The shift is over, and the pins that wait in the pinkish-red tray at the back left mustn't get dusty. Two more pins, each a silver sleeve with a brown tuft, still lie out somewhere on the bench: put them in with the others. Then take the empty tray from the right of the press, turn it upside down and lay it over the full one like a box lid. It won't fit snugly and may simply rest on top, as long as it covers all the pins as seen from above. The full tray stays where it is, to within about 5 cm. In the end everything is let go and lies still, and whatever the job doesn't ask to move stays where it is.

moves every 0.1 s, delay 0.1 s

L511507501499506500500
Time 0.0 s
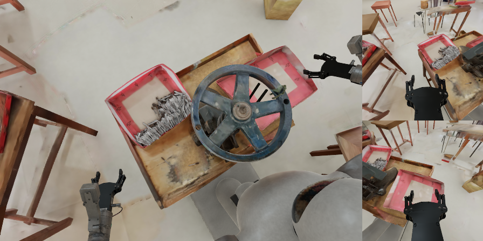C578 R621696350435559549560500580071e678698251 L437696246490558581599499513071e494695144

L523515502498512501500
L538527502497519501487
L550535502496525501487e503478481
L554538502495527501482e497472481
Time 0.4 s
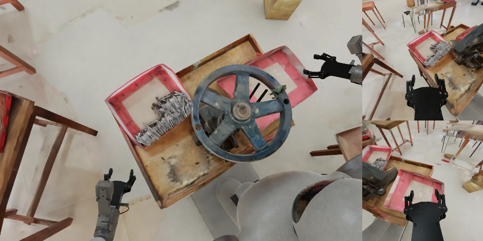C578 R621696350435559549560500580071e678698251 L452704248510559580599502486061e494691141

L554540500494527502489
L555539501495527501485
L555537501496527501489e478473500
L553536501496525501486e474470502
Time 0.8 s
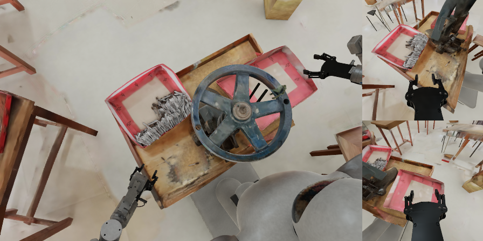C578 R621696350435559549560500580071e678698251 L474719250537564567586503449042e489682138

L553538499495523501490
L552534500496520501489
L551530502497518501493
L548528502498514501492e474483519
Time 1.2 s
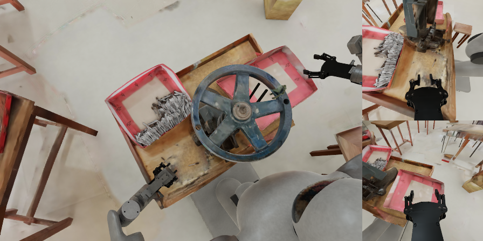C578 R621696350435559549560500580071e678698251 L495734250553568550568501427029e480674142

L546526502499512501494e478488519
L534518500499509500495
L521510501500505500500
L509504502
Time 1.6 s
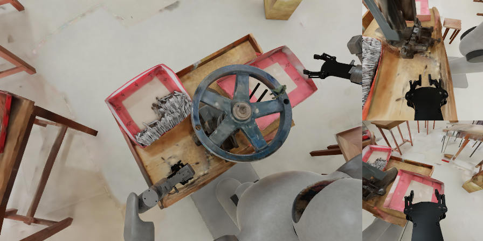C578 R621696350435559549560500580071e678698251 L509742251558570542559500419023e474672147

L504501501
hold
hold
L506503504
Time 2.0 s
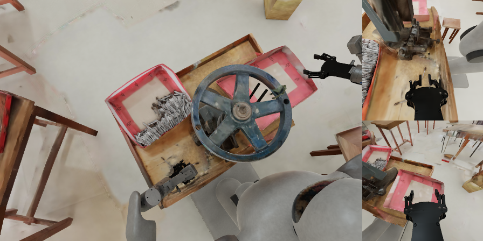C578 R621696350435559549560500580071e678698251 L510743251558570542558501419023e474674148

L512507507
L516508510
L518509512
L512509508
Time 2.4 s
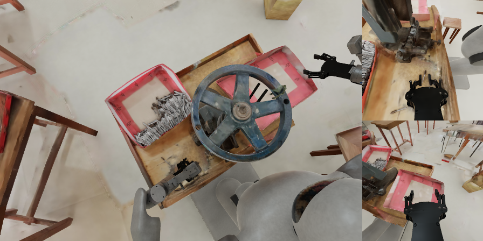C578 R621696350435559549560500580071e678698251 L515746254558570542558501419023e475678150

L505508503
L499508501
L500505501
L500502501500500499495
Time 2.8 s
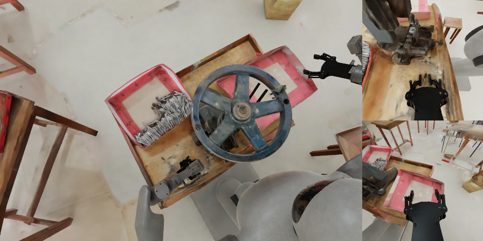C578 R621696350435559549560500580071e678698251 L516749255558570542558500419023e476682151

L500502500500500499495
L500502499500500500492
L501502499500501500492
L501502499500501500493
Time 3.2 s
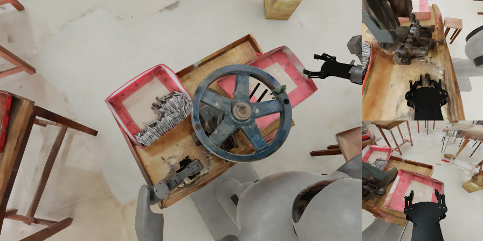C578 R621696350435559549560500580071e678698251 L516749256558569542558501419014e476683151

L501502499500500500495
L500501499500500500495
L500501499499500500495
L500494500
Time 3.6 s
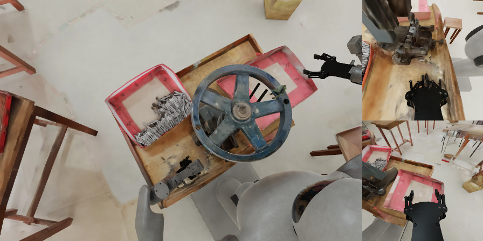C578 R621696350435559549560500580071e678698251 L517750255559569542558500419003e476682151

L500486501
L499489500
L499497499
L500500499500500500506
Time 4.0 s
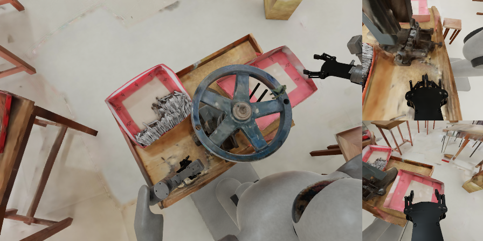C578 R621696350435559549560500580071e678698251 L516747255558569542558500419003e475681151

L500499500
hold
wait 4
L492492507500498500500
L484484514500496500500
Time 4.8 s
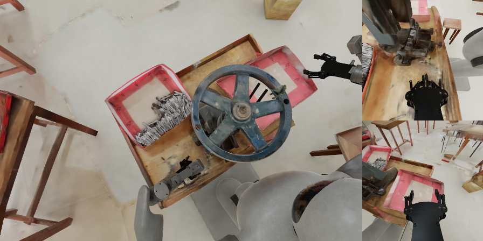C578 R621696350435559549560500580071e678698251 L516745256559569542559500419003e475681152

L471473525501492501500
L462466532501489500500
L455470538501488500500
L451477542501487501500
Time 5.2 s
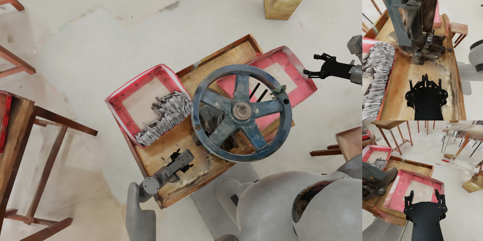C578 R621696350435559549560500580071e678698251 L502734267552569550569500428003e473683157

L449485547501486500500
L446491549502485499500
L445495550502484499500
L445496550501484499500
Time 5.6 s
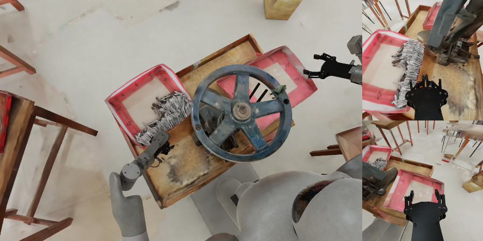C578 R621696350435559549560500580071e678698251 L479730286540568561583500445003e471689169

L451500546501486499500
L456504542501487500500
L467516532500490499500
L477524524500493499500
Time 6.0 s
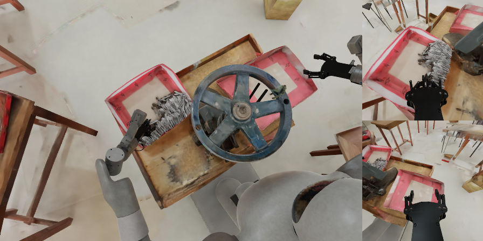C578 R621696350435559549560500580071e678698251 L460733302529567568592500461003e470694182

L488522514501496500500
L495515508501498499500
L498509504500499499519
L500505502500500500519
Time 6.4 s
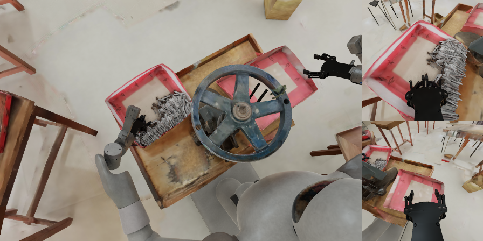C578 R621696350435559549560500580071e678698251 L457740306526567570594500465007e471697187

L501500502500500500514
hold
hold
hold
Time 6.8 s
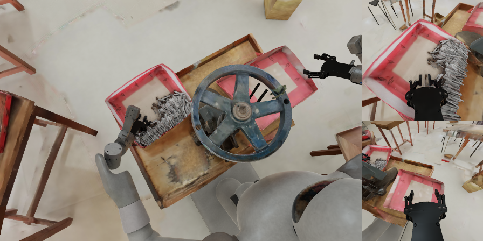C578 R621696350435559549560500580071e678698251 L457740306526567570594500465021e472697188

hold
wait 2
L502492496500499500500
L504483491499498501500
L509476479497495501507
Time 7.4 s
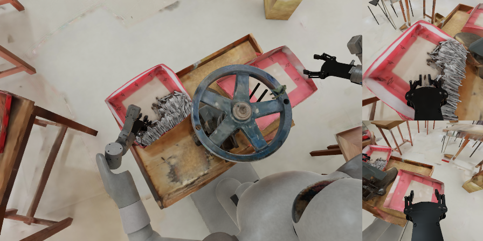C578 R621696350435559549560500580071e678698251 L458737305525568570594500467021e472697184

L513473471496492501507
L519483460495489501509
L523493452494487501506
L527502446492486501509
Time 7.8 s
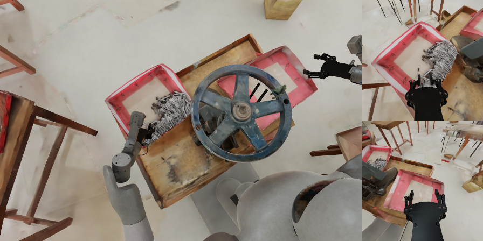C578 R621696350435559549560500580071e678698251 L464729290512573567599499483031e476697171

L528506444492485501506
L529513448493486500507
L528519452493487499500
L522527454492488501500
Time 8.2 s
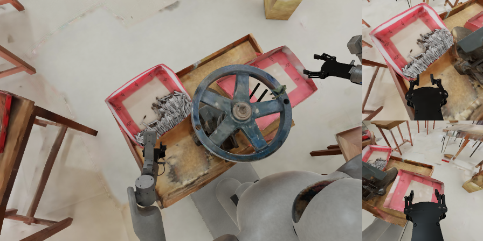C578 R621696350435559549560500580071e678698251 L475733270498579561600498506040e488700155

L520531458492489501500
L518524471495492499500e524498478
L512515482497495499500
L506506493
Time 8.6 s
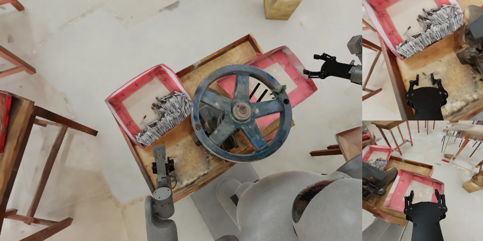C578 R621696350435559549560500580071e678698251 L480743257489584553598501518040e496697146

L504501499e500496496
L501499500e497495497
hold
hold
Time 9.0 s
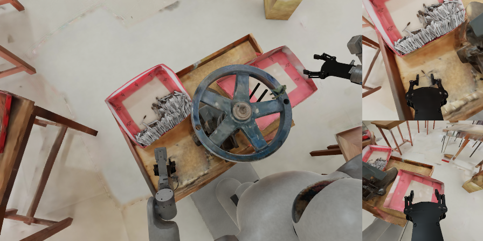C578 R621696350435559549560500580071e678698251 L481744256490585552598500519040e497697144

L500498502
hold
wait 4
L499503503500494500495
L499506505500488500495
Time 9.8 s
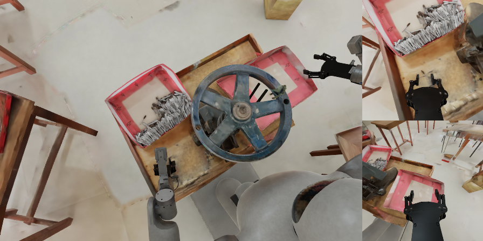C578 R621696350435559549560500580071e678698251 L480744257486584553597502523039e499699146

L503508507501484498492
L501509508500481499492
L504510506500489499492e510513512
L504510504500498499492
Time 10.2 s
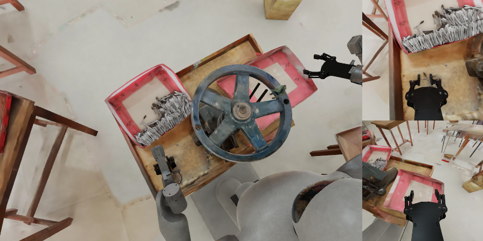C578 R621696350435559549560500580071e678698251 L480747260476584550590500544029e506707150

L500509499499501500492
L501507499500500500493e482488495
L500505499500500500492e479486495
L500504498498501500492
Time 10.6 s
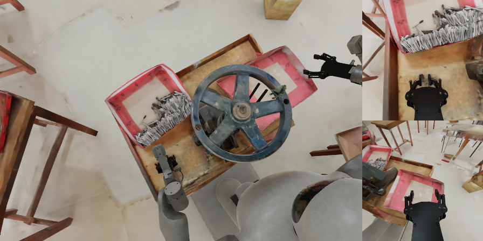C578 R621696350435559549560500580071e678698251 L480749260476583550590500543019e502705150

L500503499499500500492
L500503499500500500493e482488498
L501503499500500499495e477484497
L499503497498501501495
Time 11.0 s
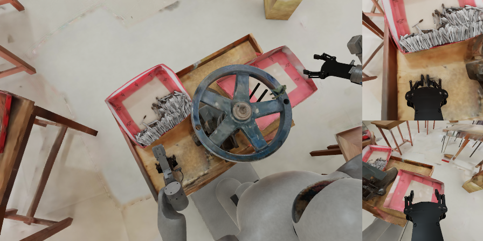C578 R621696350435559549560500580071e678698251 L480750260476583550590499544009e497701149

L500502499499501500495
L500501500500500500495e495497501
L498494501
L498487503
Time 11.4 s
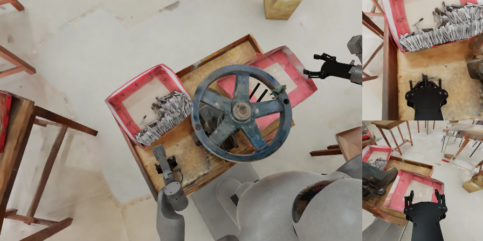C578 R621696350435559549560500580071e678698251 L480750259476584549590500544000e494699149

L498489504e489496505
L500495503500501500506e490494502
hold
hold
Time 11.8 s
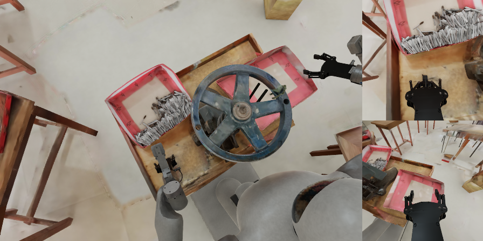C578 R621696350435559549560500580071e678698251 L480746261476584549590500543000e491698150

hold
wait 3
L500501499500500500523
L500501499500500500523
L501502497500500500515e490489497
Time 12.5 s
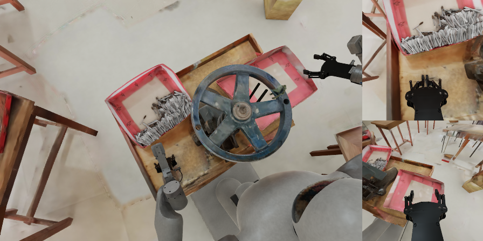C578 R621696350435559549560500580071e678698251 L480747260477584549590500543019e490697150

L502502496e488486495
L502506497
L502510499
L500509499
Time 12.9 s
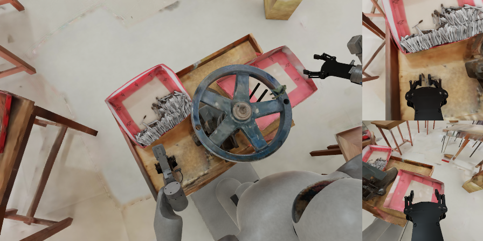C578 R621696350435559549560500580071e678698251 L480749260477584549591501542022e488695149

L500506499
L500504500501499500495
L500504500500499500495
L501504499499499499492e495496500
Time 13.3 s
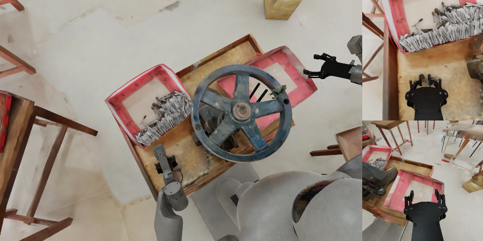C578 R621696350435559549560500580071e678698251 L480750260476583550590501543018e488694149

L500504498500499499492e495495500
L500504498500500500493
L501504498499500500495
L501503498499500499495
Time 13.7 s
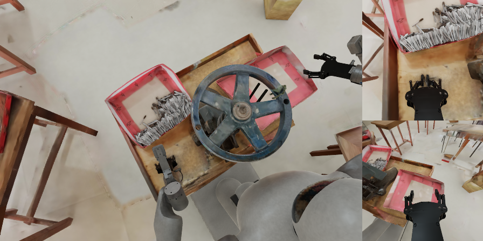C578 R621696350435559549560500580071e678698251 L480750260476583550590501543007e487694149

L501503499500500499495
L499495501
L498488502
L498489503
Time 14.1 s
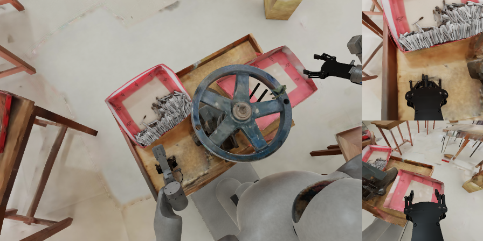C578 R621696350435559549560500580071e678698251 L481749259477585548590500543003e487694149

L498493504
L500497502500500501506
L500497502
L501497502
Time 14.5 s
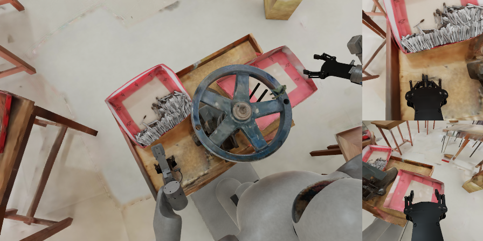C578 R621696350435559549560500580071e678698251 L480748260476584548590501544003e487694150

hold
hold
hold
hold
hold
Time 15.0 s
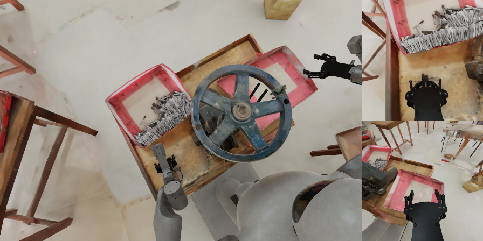C578 R621696350435559549560500580071e678698251 L480747260476584549590500543003e486693150

hold
L498489505502506500500
L496477509504513500500
L487466518505520501500
L482461527507526501500
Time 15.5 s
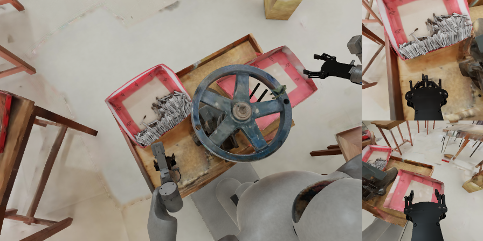C578 R621696350435559549560500580071e678698251 L481739265489582557597496525003e479686151

L470469541508527502500e459453522
L466480551508527501500e466477537
L462487555508525501500
L473491541506516501500
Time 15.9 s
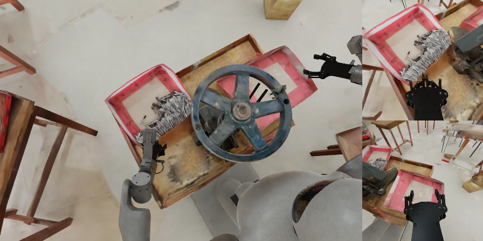C578 R621696350435559549560500580071e678698251 L469732282512576564599496486003e467676160

L474491546507517500500
L484494533505513500500
L480498538505512500500
L478504547506520499500
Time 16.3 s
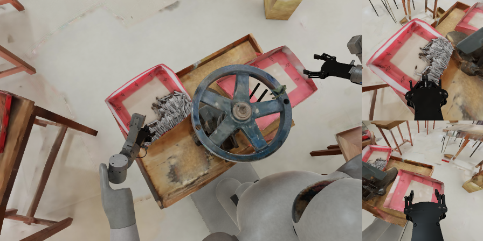C578 R621696350435559549560500580071e678698251 L461731295526572565593498465003e464681177

L478512545506517499500
L482518534505511500500
L490519520502506500500
L495513512501503500500
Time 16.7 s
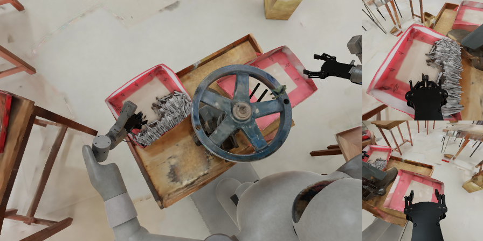C578 R621696350435559549560500580071e678698251 L454738309539568563585500448003e463684196

L498506506501502500519
L501503503501501500519
L501501501501501500514
hold
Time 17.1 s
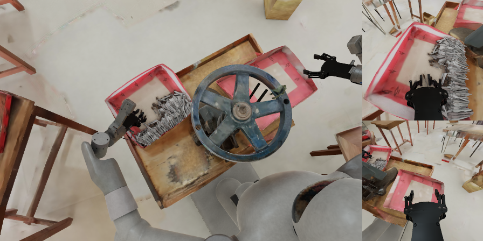C578 R621696350435559549560500580071e678698251 L453739310539567563585500447021e464685200

hold
L502500501
L502500501
hold
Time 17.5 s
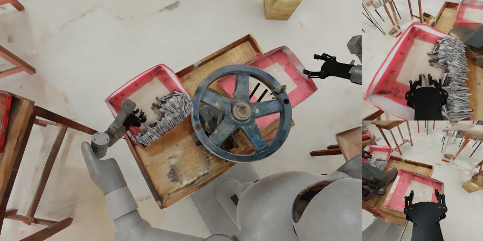C578 R621696350435559549560500580071e678698252 L454739311540567563585500447021e464685200

hold
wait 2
R507511505495502501495 L500490501503499501500
R515522510489503503495 L499479502507499501500
R525537518481505505488 L500466506512500505510
